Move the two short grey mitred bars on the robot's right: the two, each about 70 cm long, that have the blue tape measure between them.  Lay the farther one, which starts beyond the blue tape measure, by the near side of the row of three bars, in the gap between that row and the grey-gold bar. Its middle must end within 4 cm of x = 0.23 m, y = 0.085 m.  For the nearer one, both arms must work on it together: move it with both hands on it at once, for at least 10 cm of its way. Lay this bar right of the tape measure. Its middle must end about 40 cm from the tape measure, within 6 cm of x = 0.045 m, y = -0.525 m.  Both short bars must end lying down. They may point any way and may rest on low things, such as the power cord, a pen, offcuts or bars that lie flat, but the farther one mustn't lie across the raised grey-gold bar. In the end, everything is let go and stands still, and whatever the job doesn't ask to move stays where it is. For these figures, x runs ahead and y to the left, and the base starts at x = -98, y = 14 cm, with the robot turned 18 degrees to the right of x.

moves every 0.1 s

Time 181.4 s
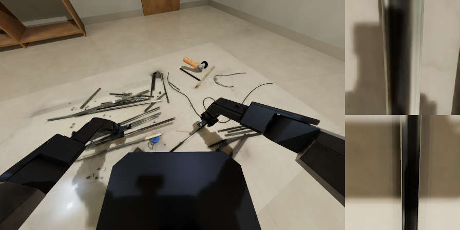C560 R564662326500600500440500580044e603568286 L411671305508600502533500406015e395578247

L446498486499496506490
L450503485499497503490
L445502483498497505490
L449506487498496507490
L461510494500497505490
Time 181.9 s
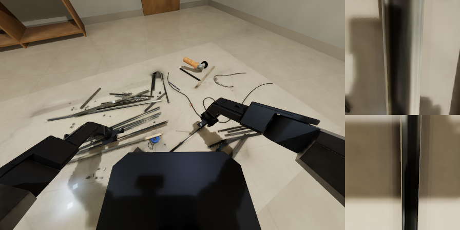C560 R564662326500600500440500580044e603568286 L399676299507600502535499406015e392575246

L474510497500498503490
L483509501500498503490
L489508502
L496509502
L504510503
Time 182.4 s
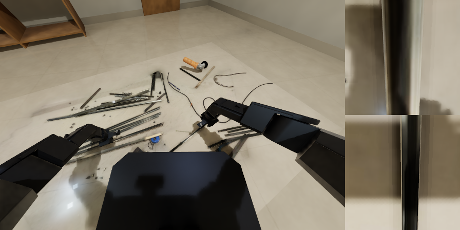C560 R564662326500600500440500580044e603568286 L392680298503600501537500407015e393574249

L507510504
L506508504
L503507504
L502508504
L503506503
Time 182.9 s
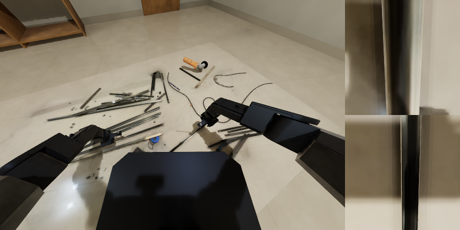C560 R564662326500600500440500580044e603568286 L392683298503600501537500407015e395576252

L505503503
L504501504
L504501504
L504501504
L504501504
L504501504
L503501503
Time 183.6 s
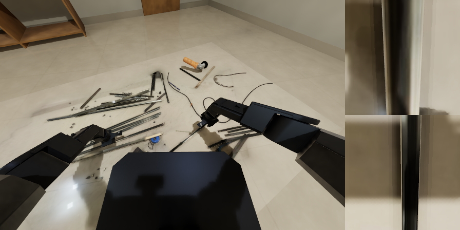C560 R564662326500600500440500580044e603568286 L393684299503600501537500407015e396576252

hold
hold
hold
L500501500500500500522
L500501500500500500522
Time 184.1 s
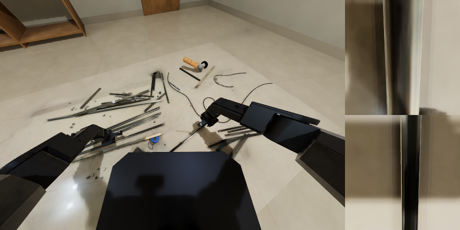C560 R564662326500600500440500580044e603568286 L393684299503600502537500407025e396576253

L500501500500500500518
hold
hold
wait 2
L500478500
L500454500
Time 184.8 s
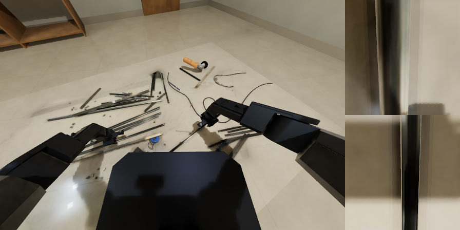C560 R564662326500600500440500580044e603568286 L400680299506600499537497407035e395576250

L498437504504502500500
L479431500503500505500
L492436500503500505500
L513443503503501503500
L506465500503502502500
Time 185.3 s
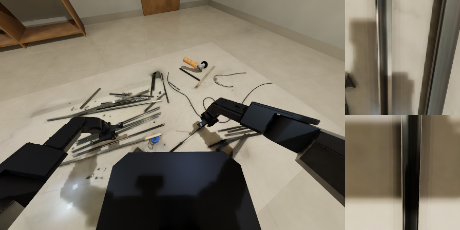C560 R564662326500600500440500580044e603568286 L409654300507600500538498407035e388574236

L490485501503502503500
L481495496500500504500
L480496495500500504500
L480496495499500504500
L481496495499500504500
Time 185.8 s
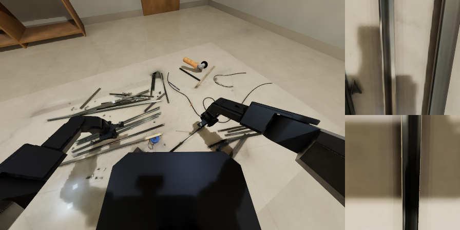C560 R564662326500600500440500580044e603568286 L409652300507600502536499407035e388573235

L481496497500499504500
L486497497
L494499498
hold
hold
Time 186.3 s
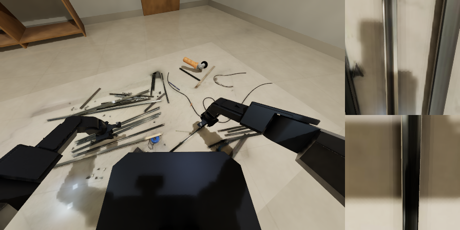C560 R564662326500600500440500580044e603568286 L406652299504600502537500407035e387572234

hold
hold
hold
hold
hold
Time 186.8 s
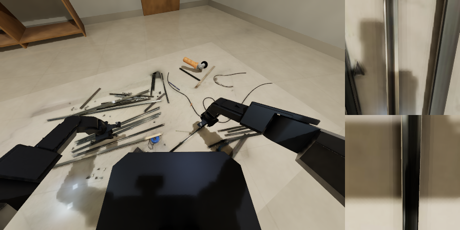C560 R564662326500600500440500580044e603568286 L405651300504600502537500407035e387572234

hold
hold
hold
hold
hold
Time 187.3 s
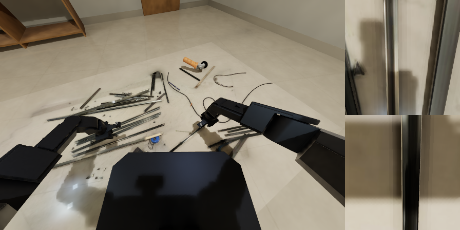C560 R564662326500600500440500580044e603568286 L405651299504600502537500407035e387572234

done
